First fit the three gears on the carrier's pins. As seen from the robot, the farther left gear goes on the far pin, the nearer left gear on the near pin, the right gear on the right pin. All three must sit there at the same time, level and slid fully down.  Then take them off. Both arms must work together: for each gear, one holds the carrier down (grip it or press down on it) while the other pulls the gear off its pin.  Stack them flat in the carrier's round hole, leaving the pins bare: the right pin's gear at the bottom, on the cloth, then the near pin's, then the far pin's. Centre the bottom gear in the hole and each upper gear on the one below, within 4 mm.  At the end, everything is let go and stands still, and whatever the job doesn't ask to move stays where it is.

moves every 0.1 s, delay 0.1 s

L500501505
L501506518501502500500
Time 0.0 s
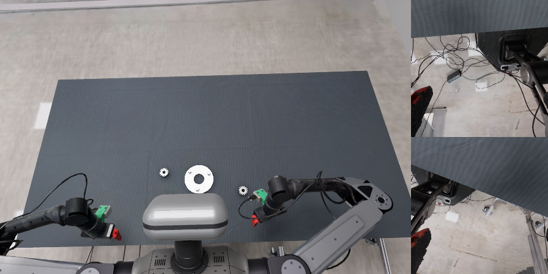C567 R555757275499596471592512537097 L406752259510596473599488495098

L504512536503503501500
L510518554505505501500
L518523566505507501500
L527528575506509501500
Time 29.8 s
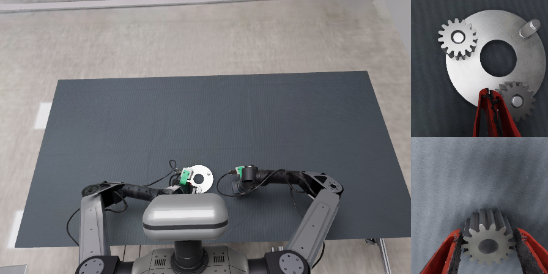C567 R538795313500600500598500519042 L479786318528584545593487466000

R491490507 L499502499503502498500
R488489508 L499502499503502498500
R488489509 L498503498503502498500
R488489508 L498503498503502498500
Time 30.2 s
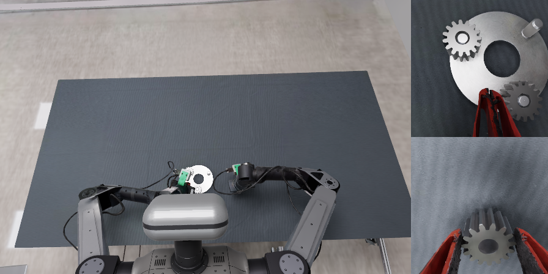C567 R534792314500600500598500520042 L478786319531582548592487463000

R492492506 L499503498
R492492506 L499502498501501499500
R491491507 L500501499502502499500
R489489509 L500501499503502499500
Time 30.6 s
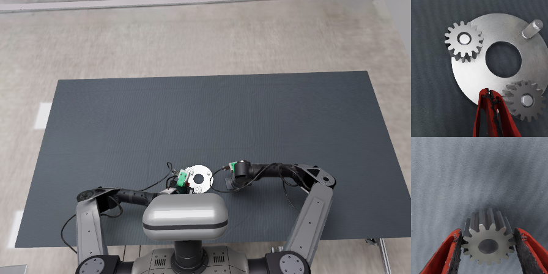C567 R531790316500600500598500520042 L477787319533580550591487461000

R488489508 L500502499503502499500
R488489508 L500502498502502498500
R488489508 L499502498502502498500
R491491507 L499502498
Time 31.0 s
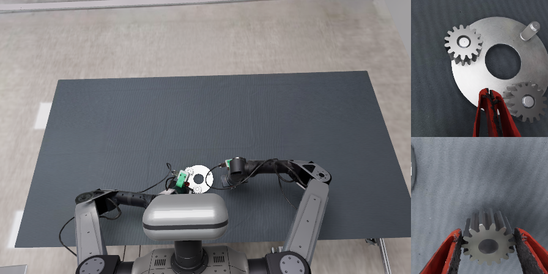C567 R526787318500600500598500520042 L477787319535577553590487459000

R491491507 L499502498502501499500
R490490507 L500501499503502499500
R488489508 L500502498502502499500
R488489508 L499503498502502498500
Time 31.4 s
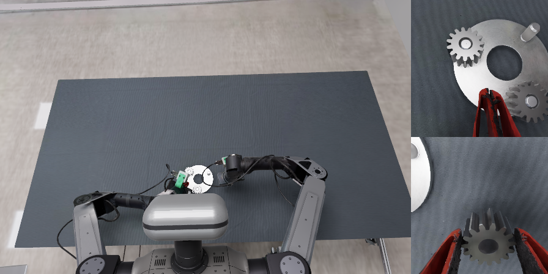C567 R522784320500600500598500520042 L476787319537575555589488457000

R489489508 L499502499502502498500
R488489509 L498503499502502499500
R491490507 L499502499
R491490507 L499502499502501499500
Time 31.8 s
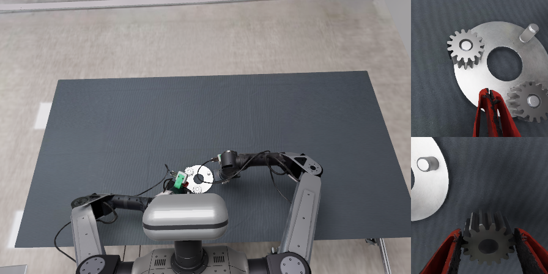C567 R518781323500600500598500520042 L476787320539573556588488454000

R490490507 L499502499503502499500
R488489508 L499503499504502499500
R488489508 L498503499503502498500
R488488508 L498504498503502498500
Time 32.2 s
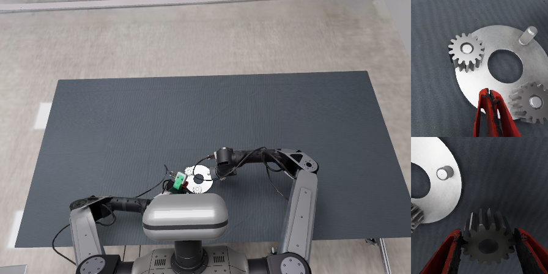C567 R514779325500600500598500520042 L476787320542569559587488452000

R493492506 L497503499
R493492505 L497504499503502499500
R492491506 L498503500506504498500
R492490507 L496505500505503499500
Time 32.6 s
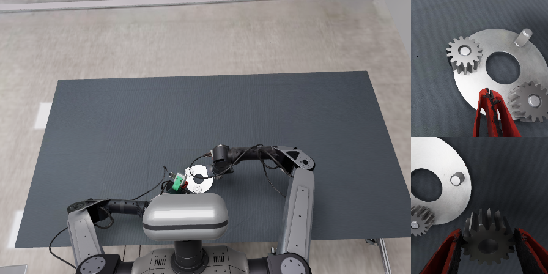C567 R511776326500600500598500520042 L476786320546565561585489448000

R492494506 L494508500504503499500
R492498506 L495506501507504497500
R492502505 L494507502507503498500
R493504504 L493510500505503499500
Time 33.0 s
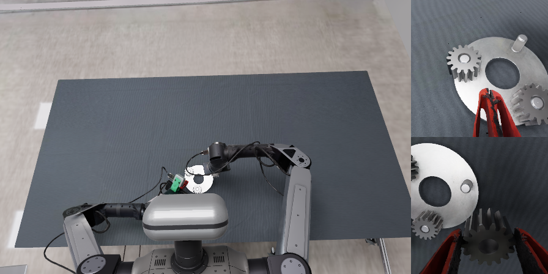C567 R507775328500600500598500519042 L475787321551557564582491443000

R495505502 L496507500505503499500
R497505503 L496507500505502499500
R497505503 L497507499504502499500
R498505503 L497507499503502499500
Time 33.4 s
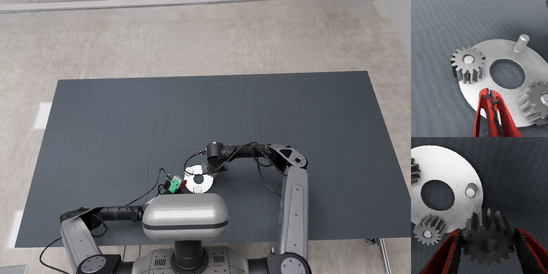C567 R506778329500600500598500519042 L474788322555551566579494439000

R497504502 L497505500503502499500
R498503502 L498505500503502499500
R498503502 L498505500503502499500
R498503502 L498506499503501499500
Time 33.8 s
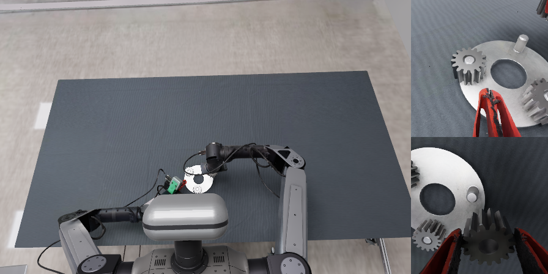C567 R505780329500600500598500519042 L474789322558546567577495437000

R498503502 L498505499502501499500
R498502501 L499505498502502499500
R499501502 L499504500
R499501502 L498505499
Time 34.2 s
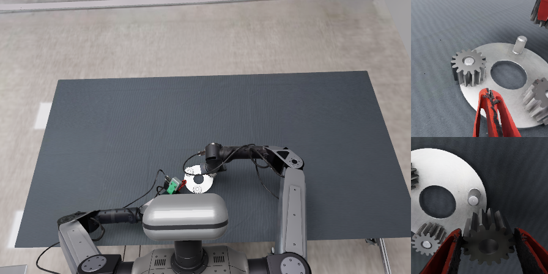C567 R504782329500600500598500519042 L474789322560543568576496435000

R499501502 L500504499502501500500
R499501501 L500504499503502499500
R499501502 L500505499
R499501502 L499505499502501500500
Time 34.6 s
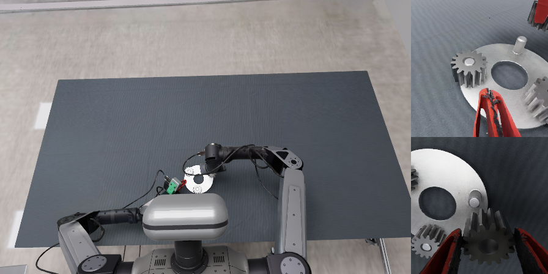C567 R504783330500600500598500519042 L474790323561540568575497434000

R499500502 L500504499502501499500
R499500501 L500505499502502499500
R499501502 L500505499
L499504499501501500500
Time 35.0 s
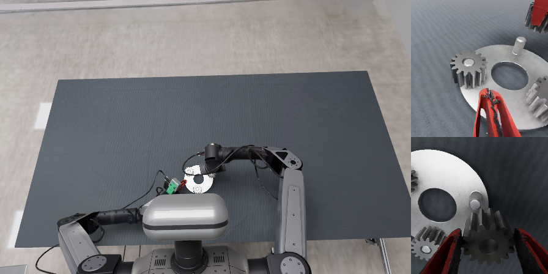C567 R504784330500600500598500519042 L474790323563537568574498433000

R499500502 L500503499502501500500
R499500502 L500504499503501500500
R499500502 L500505498502502499500
R499500501 L501504498
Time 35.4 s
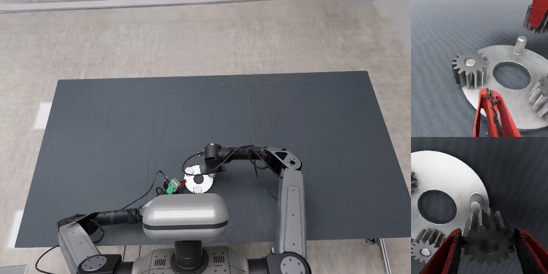C567 R504784330500600500598500519042 L474791323564535568573500432000

L500502499
hold
R500498502
R500498502
R500498502
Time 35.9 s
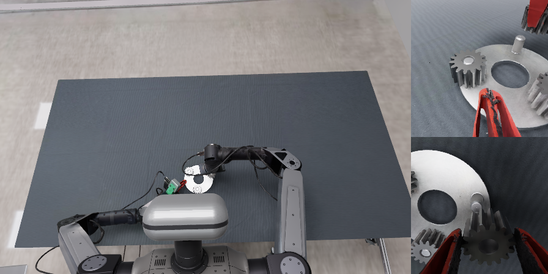C567 R503785330500600500598500519042 L474791323565534568572500431000

R500498502
hold
hold
hold
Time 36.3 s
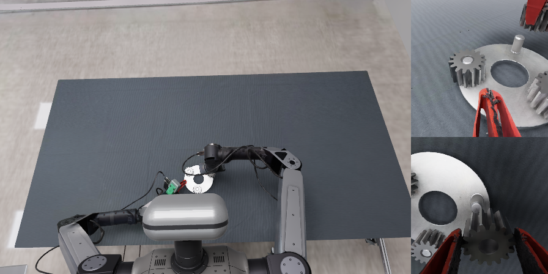C567 R503784330500600500598500519042 L474791323565534568572500431000

hold
R498502501
R495504503
R493505503
R492506501
R494507500
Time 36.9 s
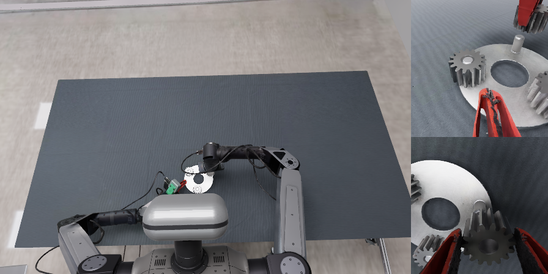C567 R502785332500600501598500519042 L474791323565534568572500431000

R496508500
R498507499
R498506499
R498505498
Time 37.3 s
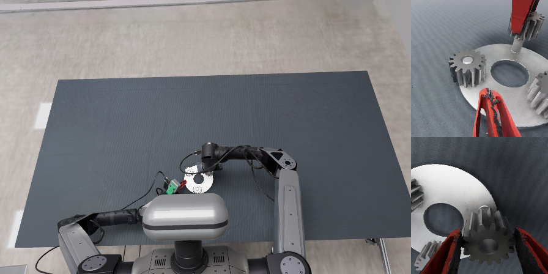C567 R501787333500600500598500519042 L474791323565534568572500431000

R499504498
R499504498
R500505498
R500507498
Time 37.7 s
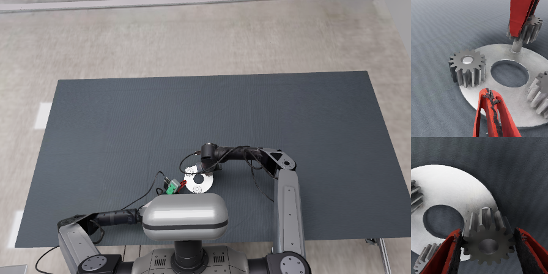C567 R500788333500600500598500519042 L474791323565534568572500431000

R500508497
R500508497
R499508498
R499507498
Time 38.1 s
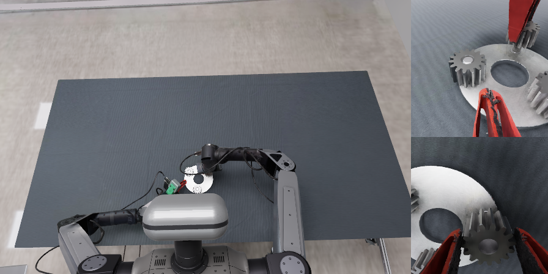C567 R500791333500600501598500519042 L474791323565534568572500431000

R499506498
R499506498
R500506498
R500505498
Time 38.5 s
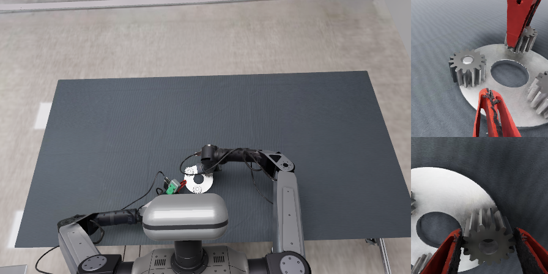C567 R500792333500600501598500519042 L474791323565534568572500431000

R500505498
R499505498
R499505498
R499503498
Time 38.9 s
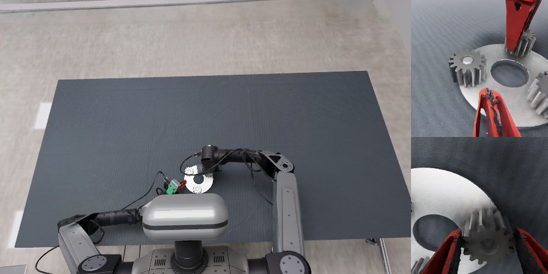C567 R500794333500600500598500519042 L474791323565534568572500431000

R500503498
R500504498
R500505498
R500504498
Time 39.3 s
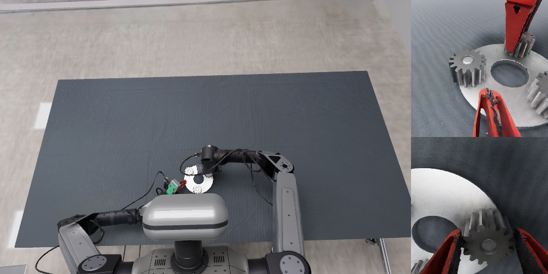C567 R500795333500600500598500519042 L474791323565534568572500431000

R499503498499499500514
R499503498499500500514
R499503497499500501510
R500502497
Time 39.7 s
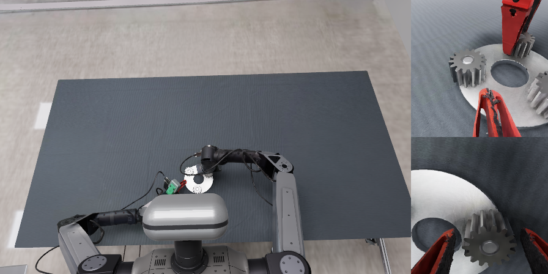C567 R500795333500600501598500520054 L474791323565534568572500431000

R501502497
R501502498
R501501499
R501499501
R501497502
R501498502
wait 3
L500503500
L500506501
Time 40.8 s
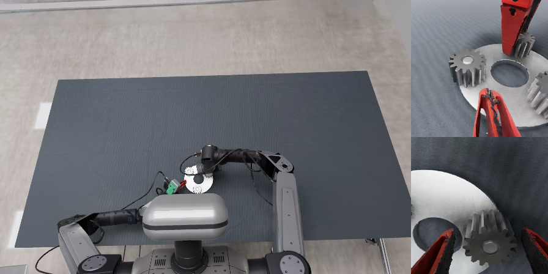C567 R500795333499600500598501520054 L474791323565534568572500431000

L500507501
L501503500
L503502499
L503503499
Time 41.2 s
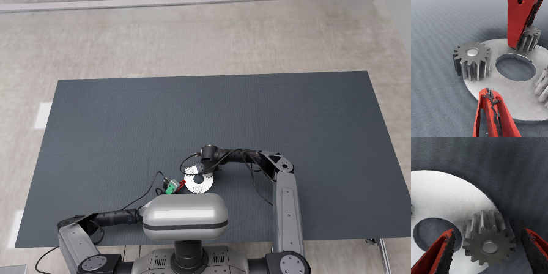C567 R500795333499600500598501520054 L473794323564534568573500431000

L503504500
L503503500
L504502500
L504502499
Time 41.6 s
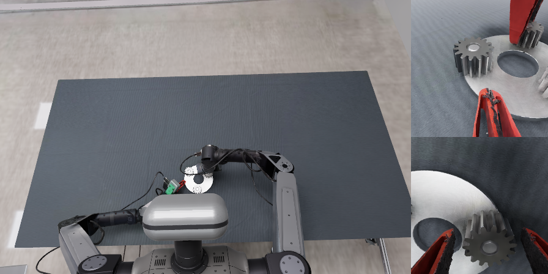C567 R500795333499600500598501520054 L472795324564535568573500431000

L504502499
L504502499
L503503499
L503503499
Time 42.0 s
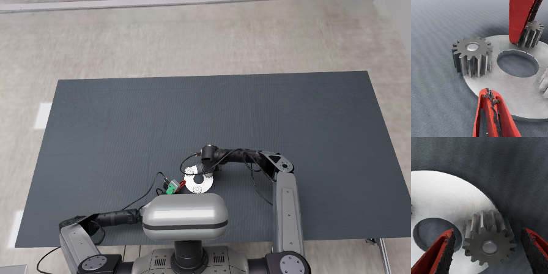C567 R500795333499600500598501520054 L473796324565534568572501431000

L502504499
L502505498
L501505498
L501506498
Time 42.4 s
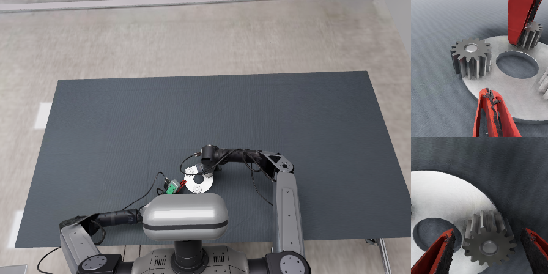C567 R500795333499600500598501520054 L473796324565533568572501431000

L501507498
L501508498
L501509498
L500509497
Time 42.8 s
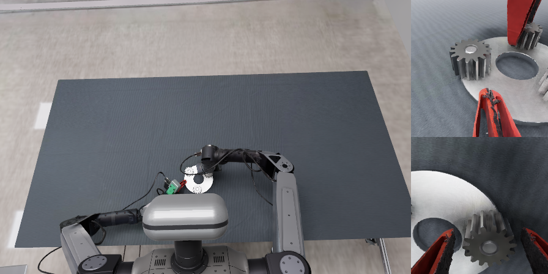C567 R500795333499600500598501520054 L474796324565532568572502430000

L499509497
L499509497
L499509497
L499509497
L499509497
L499509497
L498509497
L498509497
R500500500500500500470 L498510497
R500500500500500500470 L498512497
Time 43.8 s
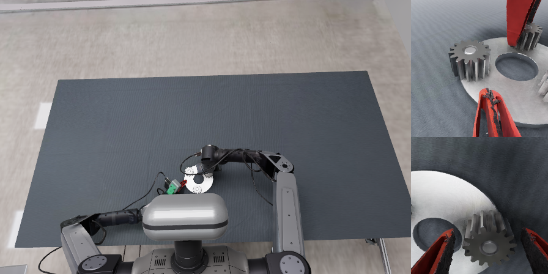C567 R500795333499600500598501520048 L474796324566532568572502430000

R500500500500500500483 L498512497
R499500500500500500484 L498511496497499501500
R499500500500500500484 L497511496497499501500
L497511496497499501500
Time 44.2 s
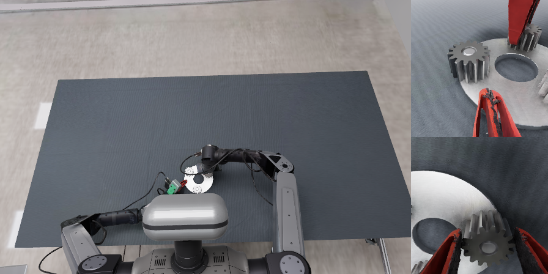C567 R500795333499600500598501520042 L474796325566531569572502430000

R500497501 L497511496497499501500
R500494501 L497511496497498501500
R500488502 L497511496497498501500
R500484502 L498511496496499500500
R499487502 L498511495496499500500
R499487502 L497511496497499501500
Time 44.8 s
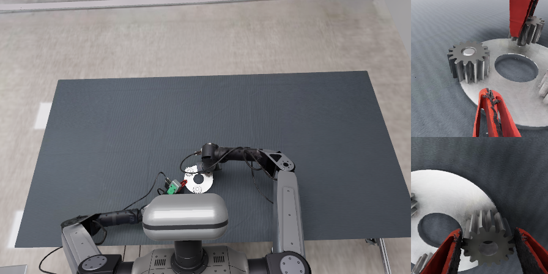C567 R500791333499600499598501520042 L474796325566531569572502430000

R499485501 L497511496497499501500
R495486500501498500490 L497511496497499501500
R491490497501497500490 L497511496497499501500
R488494494501496500490 L497511496497499501500
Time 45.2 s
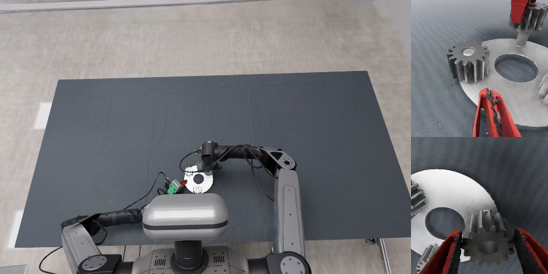C567 R500787334499600500598501520042 L474796325566531569572502430000

R484496492500495500490 L497511496496499501500
R488497495500496500490 L497511496496499501500
R490499496500497500490 L497511496496499501500
R491500496501497500490 L497511496496499500500
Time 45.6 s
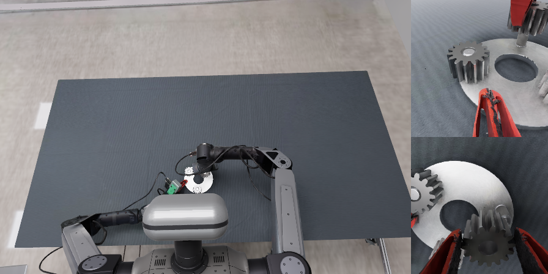C567 R496786331499600500597501525042 L474796325566531569572503430000

R491500496501497500490 L497511496496499500500
R490501495500497500490 L497511496497499501500
R491502496500497500490 L498511496497499501500
R492503496500497500490 L498511496496499501500
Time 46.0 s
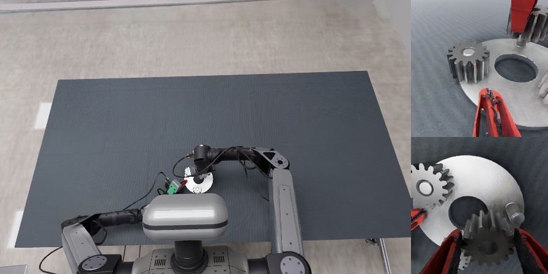C567 R493787329499600499596501528042 L474796325566531569572502430000

R493502497 L497511496496499501500
R494502498501498500490 L496511496496499501500
R495502498501497500490 L497511496496499500500
R495503497 L498511496496499500500
